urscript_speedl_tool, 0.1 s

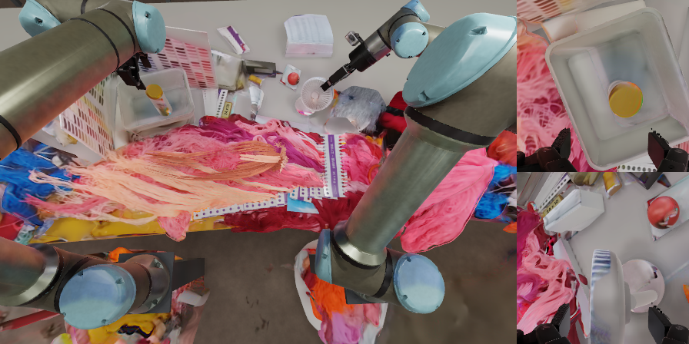R 271 705 571, -58 80 -15, 56 52 65, 75. L -323 581 493, 0 100 0, 8 0 100, 75. Camera 856, 3 95 32, 100 -3 0

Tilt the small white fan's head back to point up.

speedl(in_tool([0.000, 0.000, 0.000, 0.00, 0.00, 0.00]), a=5) # right
rq_move(37) # right
speedl(in_tool([-0.003, 0.005, 0.000, 0.00, 0.00, 0.00]), a=5) # left
rq_move(39) # left
